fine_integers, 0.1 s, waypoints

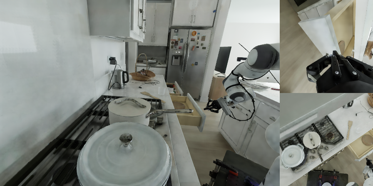R 419 -525 -66, 75 4 -66, 66 2 75, 0. Camera 196 586 426, 63 -69 -35, -73 -68 3
41928,-52518,-6555,16944,17558,8129,0

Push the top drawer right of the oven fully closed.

42331,-54000,-10210,16378,17721,8399,104
